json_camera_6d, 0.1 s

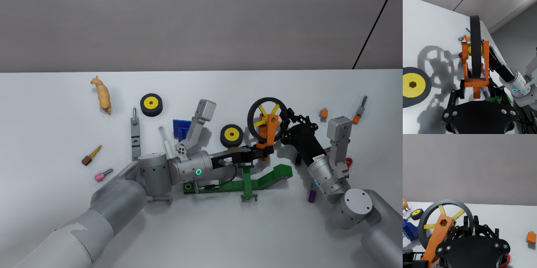R 199 -43 1084, -42 -78 46, 89 -28 35, 11. L 136 35 1072, 90 -20 38, 40 6 -92, 44. Camera 1052, 0 -44 -90
{"right": {"position": [0.199, -0.043, 1.084], "rotation": [0.153, -0.557, -0.817, 0.894, -0.275, 0.355], "gripper": 0.011}, "left": {"position": [0.136, 0.035, 1.072], "rotation": [-0.161, -0.977, -0.137, 0.397, 0.063, -0.916], "gripper": 0.044}}

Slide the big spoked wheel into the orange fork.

{"right": {"position": [0.200, -0.039, 1.081], "rotation": [0.154, -0.558, -0.816, 0.892, -0.276, 0.357], "gripper": 0.025}, "left": {"position": [0.136, 0.035, 1.072], "rotation": [-0.162, -0.977, -0.138, 0.396, 0.064, -0.916], "gripper": 0.000}}
